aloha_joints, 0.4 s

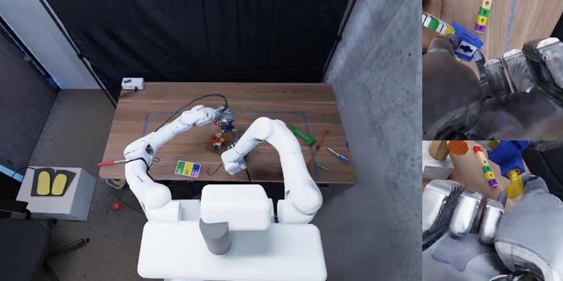R joints 41 7 -146 -106 -92 61 45, 552 -75 104, 95 29 6, -8 8 99, 30, tips -52 -146 239, -50 -187 240, -25 -147 137, -3 -149 133, 15 -155 126. L joints -5 39 74 -95 41 -13 -32, 584 -19 141, 20 19 -96, 74 -67 2, 25, tips -71 149 226, -72 185 227, -35 153 129, -16 156 127, 5 164 120. Camera -160 41 1321, 48 2 -88, -1 -100 -2
[-0.081, 0.678, 1.285, -1.654, 0.707, -0.225, -0.563, 0.27, -0.071, 0.149, 0.226, -0.072, 0.185, 0.227, -0.035, 0.153, 0.129, -0.016, 0.156, 0.127, 0.005, 0.164, 0.120, 0.712, 0.114, -2.549, -1.850, -1.609, 1.060, 0.789, 0.32, -0.052, -0.146, 0.239, -0.050, -0.187, 0.240, -0.025, -0.147, 0.137, -0.003, -0.149, 0.133, 0.015, -0.155, 0.126]

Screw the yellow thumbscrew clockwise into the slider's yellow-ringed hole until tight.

[-0.082, 0.673, 1.287, -1.650, 0.701, -0.232, -0.564, 0.00, -0.071, 0.149, 0.226, -0.072, 0.185, 0.227, -0.035, 0.153, 0.129, -0.016, 0.156, 0.127, 0.005, 0.164, 0.120, 0.712, 0.115, -2.552, -1.846, -1.611, 1.059, 0.783, 0.00, -0.052, -0.146, 0.239, -0.050, -0.187, 0.240, -0.025, -0.147, 0.137, -0.003, -0.149, 0.133, 0.015, -0.155, 0.126]
